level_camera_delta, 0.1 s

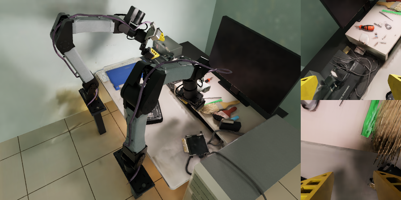R 182 678 599, 20 98 9, 65 -6 -76, 54. L 42 551 876, 85 52 -8, -29 35 -89, 94. Camera 787, -1 73 68, 100 1 0

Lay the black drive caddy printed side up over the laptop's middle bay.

R507486447496455498540 L518488460523531472501
